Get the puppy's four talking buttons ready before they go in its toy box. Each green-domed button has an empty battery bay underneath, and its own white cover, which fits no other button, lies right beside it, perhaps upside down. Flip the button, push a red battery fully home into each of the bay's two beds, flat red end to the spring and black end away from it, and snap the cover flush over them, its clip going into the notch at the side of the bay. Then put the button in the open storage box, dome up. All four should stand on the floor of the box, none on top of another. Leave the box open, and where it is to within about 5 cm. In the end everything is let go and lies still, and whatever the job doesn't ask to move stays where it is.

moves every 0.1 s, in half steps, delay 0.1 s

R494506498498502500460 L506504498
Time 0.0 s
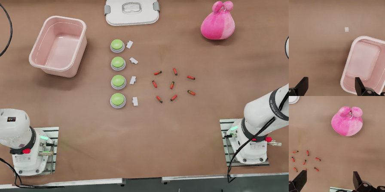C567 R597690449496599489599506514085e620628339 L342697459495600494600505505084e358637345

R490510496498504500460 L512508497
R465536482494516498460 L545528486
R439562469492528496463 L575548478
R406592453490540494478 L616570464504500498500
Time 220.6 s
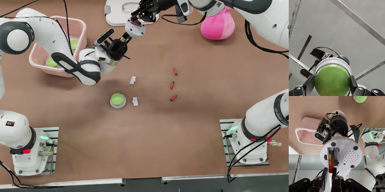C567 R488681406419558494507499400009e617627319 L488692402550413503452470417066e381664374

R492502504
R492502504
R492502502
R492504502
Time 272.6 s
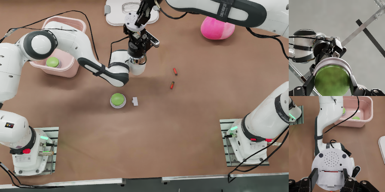C567 R493678400461592501510503599048e615627326 L492684401504400500428497570066e391696383

R516504495
R514504495 L502502504
R514504495 L500500504
R514506497 L500500504
R514506497 L500500504
R514506497 L500502504
R514504497 L500502504
R514504497 L500500504
R514504497 L500500504
R514504497 L500500504
R514504497 L500500504
R512504497 L500500504
R512504497 L500500504
R510504498 L500500504
R510504498 L500500504
R508504498 L500500504
R508504500 L500500504
R508504500 L500500504
R508504500 L500500504
R508504498 L500500504
R508504500 L500500504
R508504500 L500500504
R508504500 L500500504
R508504500 L500500504
R508504500 L500500504
R508504500 L500500504
R508504500 L500500504
R508504500 L500500504
R508504500 L500500504
R508504500 L500500504
R508504500 L500500504
R508504500 L500500504
R506504500 L500500504
R506504500 L500500504
R504504500 L500500504
R502504502 L500500504
R502504502 L500500504
R500504502 L500500504
R500504502 L500500504
R500504502 L500500504
R500504504 L500500504
R500504502 L500500504
R500504502 L500500504
R500504502 L500500504
R500504502 L500500504
R500504504 L500500504
R500504502 L500500504
R500504502 L500500504
R500504502 L500500504
R500504502 L500500504
R500504504 L500500504
R500504502 L500500504
R500504502 L500500504
R502502502 L500500504
R502500504 L500500504
R502496504 L500500504
R500494504 L500500504
R500492506 L500500504
R500490508 L500500504
R498490508 L500500504
R498490510 L500500504
R498490508 L500500504
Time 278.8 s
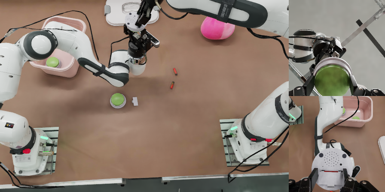C567 R494678400461592501511503599048e616627326 L492684401504400500429497570066e391696383

R498492508
R498494508
R498494508
R498494508
R498494508
R498494508
R498494508
R498494508
R498494508
R498494508
R498494508
R498494508
R498494508
R498494508
R498494508
R498494508
R498494508
R498494508
R498494508
R498494508
R498494508
R498494508
R498494508
R498494508
R498494508
R498494508
R498494508
R498494508
R498494508
R498490506
R498486506
R500478506
R500472504
R500474504498502496490
R500476504 L502502502
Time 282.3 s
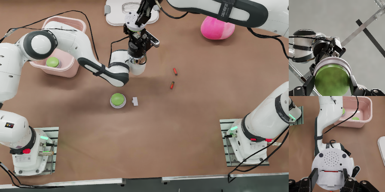C567 R494677400461592502511503599048e616627326 L492683401504400500428497570066e391696383

R498482504498502494490 L502504502
R498486504498502494490 L502506504
R498490504500502494490 L502506504
R498494504500502494490 L502506504
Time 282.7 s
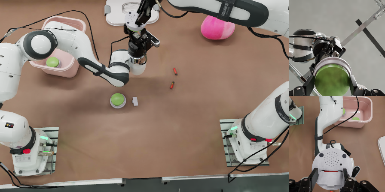C567 R494676400461592501510503599048e616627326 L492683401503400500429498570066e391696383

R498496504500502494490 L502506504
R498498504500502494490 L502508504
R498498504500502494490 L502506504
R498498504500502494490 L502506504
R498498504500502494490 L502506504
R498498504500502494490 L502506504
R498498504500502494490 L502506504
R498498504500502494490 L502506504
R498498504500502494490 L502506504
R498498504500502494490 L502506504
R498498504500502494490 L502506504
R498498504500502494490 L502506504
R498498504500502494490 L502506504
R498498504500502494490 L502506504
R498498504500502494490 L502506504
R496498504500502494490 L502506504
R496500504500502494490 L502506504
R496502504500502494490 L502506504
R496506504500502494490 L502506504
R496506504500502494490 L502506504
R496508504500502494490 L502506504
R496506504500502494490 L502506504
R496506504500502494490 L502506504
R496506504500502494490 L502506504
R496506504500502494490 L502506502
R496506504500502494490 L502506502
R496506504500502494490 L502506502
R496504504500502494490 L502504502
R496502504 L502502502
R496502502
R496500502
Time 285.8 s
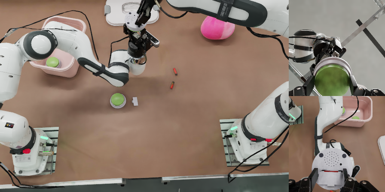C567 R494677400462592501511503599048e615627327 L492684402504400500428497570066e391696383

R496498502
R496498502
R496498502
R496498502
R496498502
R496498502
R496498502
R496498504
R494498504
R494496506
R492496508
R492496508
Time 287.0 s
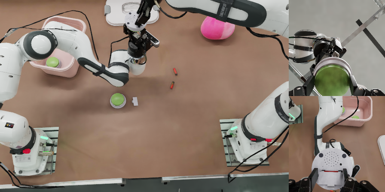C567 R494677400463593502511503599048e615627327 L492684402504400500428497570066e391696383

R492498510
R492498508
R494496508 L504502498
R494496508 L504500498
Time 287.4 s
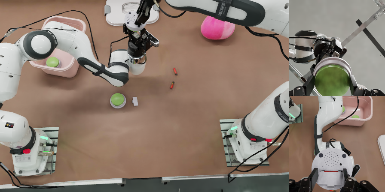C567 R493677401463593501511503599048e614627327 L492684402504400500428497570066e391696383

R494496506 L504500498
R494496506 L504500498
R494498506 L504500498
R494498504 L504500496
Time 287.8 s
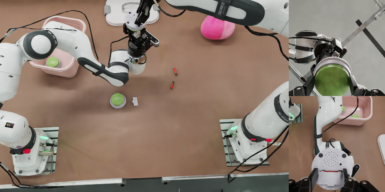C567 R493677401464593501511503599048e614627328 L492684402504400500428497569066e391696383

R494498504 L504500496
R494498504 L504500496
R494498502 L504500496
R494498502 L504500496
R494498502 L504500496
R494498502 L504500494
R494498502 L504500496
R494498502 L504500496
R494498502 L504500496
R494498502 L504500496
R496498502 L504500496
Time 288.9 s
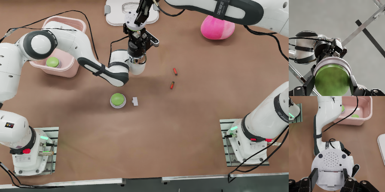C567 R493677401464593501511503599048e613627328 L492684402504400501428497569066e391696383

R498498502 L504500496
L504500496
L502500498
L502500498
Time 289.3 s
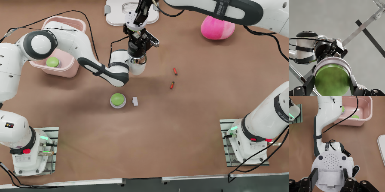C567 R492677401464593502511503599048e613627328 L492684402504400501428497570066e391696383

R502500504
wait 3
R504502502
R504502502
R506502500
R508502498
R508504498
R508504498
R508506496
R508508496
R508508496
R508510496
R508510496
R508508496
R508508496
R508508496
R506506496
R506504496
R506502496
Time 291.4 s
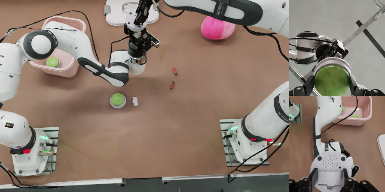C567 R493678402464593502512503599048e613627328 L492684402505400501428497570066e391696383

R506498496
R506498496
R506498498
R504498498
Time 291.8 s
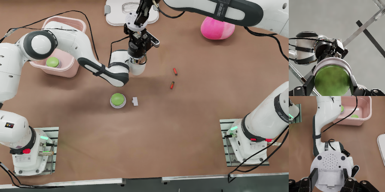C567 R493678402464593502512502599048e614627328 L492684402505400501428497570066e391696383

hold
hold
hold
hold
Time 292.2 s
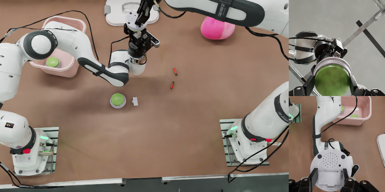C567 R494678401464593502512502599048e614627327 L492684402505400501428497570066e391696383

hold
R498500498498500500517
R498500498498500500517
R498500500500500500517
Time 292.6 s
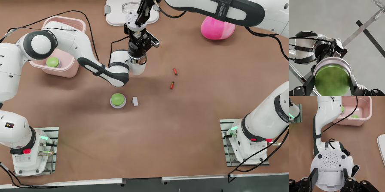C567 R494678401463593502512503599050e614627327 L492684402505400501428497570066e391696383

R498500500500500500512
R500490500
R500482500
R502466500
R504452500
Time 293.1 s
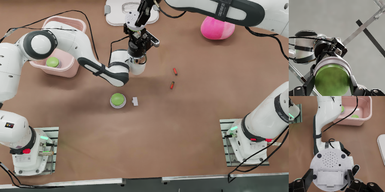C567 R494678401463593502512503599065e614627327 L492684402504400500428497570066e391696383

R506458492498500492500
R507470484497500486500
R508488468495500472500
R504500458494500460500
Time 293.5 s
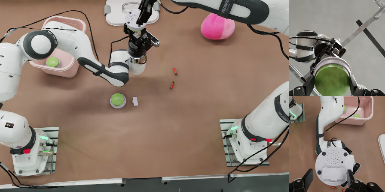C567 R496674399466594500510504599065e614627328 L492684402504400500428497570066e391696383

R496506462496502458500
R485506473498502462500
R480508495501504474500
R481510511503506484500
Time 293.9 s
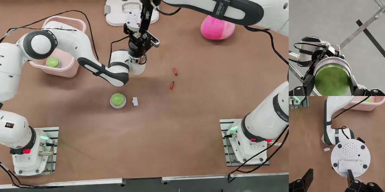C567 R498675390482598495508507599065e610628330 L492684402504400500428497570066e391696383

R487510517504506490500
R491512518506506492500
R493510514506506492500
R493510514508506494500
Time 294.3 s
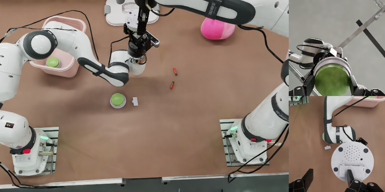C567 R496677390486599494509508599065e607629332 L492684402504400500428497570066e391696383

R493512512508506494500
R491516512508506494500
R491520512508506494500
R489524512508506494500
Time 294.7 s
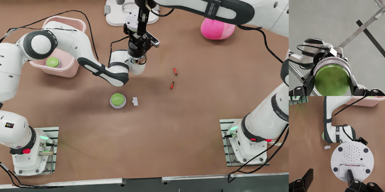C567 R496678390486599494509508599065e607629333 L492684402505400500428497570066e391696383

R489524512508506496500
R489526512508506496500
R489522512508506496500
R492520510508506496500
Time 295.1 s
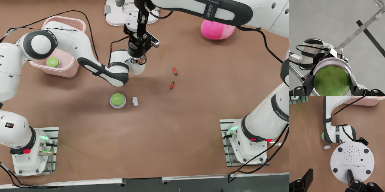C567 R496680391486599494509508599065e607629333 L492684402505400500428497570066e391696383

R492516510508506496500
R492516510508506496500
R492516510508506496500
R492518510508506496500
R494514510508506496500
R494512510508504496500
R496496510508504496500
R498482510508504496500
R497470512508504496500
R499460512506504494500
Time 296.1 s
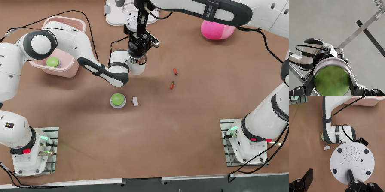C567 R496680391486599494509507599065e607629333 L492684402504400500428497570066e391696383

R505462530506504494500
R506468550506506494500 L500506504
R507476568506506494500 L500508504
R506484578504504494500 L500508502
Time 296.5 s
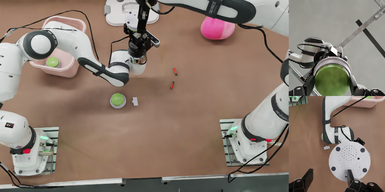C567 R497675392485599495510507599065e606629333 L492683401504400500429498570066e391696383

R501490564504502494500 L502508502
R496494546504502494500 L502506500
R493494530504502494500 L502504500
R495494520506500494500
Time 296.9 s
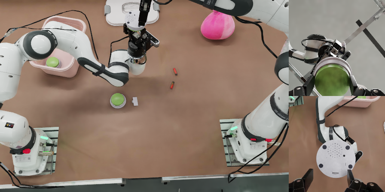C567 R498674399485599495511507599065e605630336 L492684402504400500428497570066e391696383

R497492516506500494500
R497492516506500494500
R495494512504500494500
R492498508
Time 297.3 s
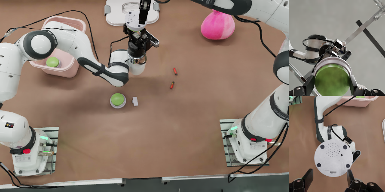C567 R498674400487599496511505599065e604630337 L492684402504400500428497570066e391696383

R492500504
R494502502
hold
hold
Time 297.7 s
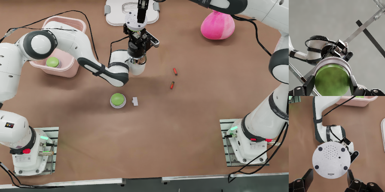C567 R497674401488599497510504599065e602631338 L492684402504400500428497570066e391696383

R504498496
R504498496
R504498496
R504498498
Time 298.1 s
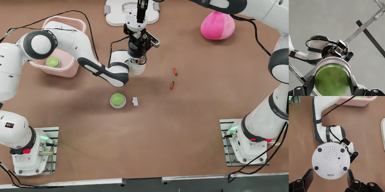C567 R496674401488599497511504599065e602631338 L492684402504400500428497570066e391696383

R504498498
R504498498
R504498498
R512490499
R520484499
R538466502500500500467
R554450507500500500467 L500500500500500502490
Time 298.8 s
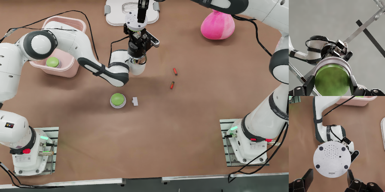C567 R498672401488599497511504599064e602631338 L492684402504400500428497570066e391696383

R557480513502488500468 L486504507499500518490
R555516517504474502483 L471506515496502532490
R553582521506452500500 L445510525495502558490
R555638521506438498500 L421508528494506578490
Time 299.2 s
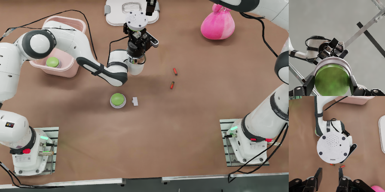C567 R505668402489599498505503600031e606629336 L492685404510400502428494569066e387693384

R559676521506426498500 L405502527493508594490
R567692519508422498500 L399498521493508604490
R573692518508420500500 L403500513491506608490
R577688516508418500500 L412504508489504610490
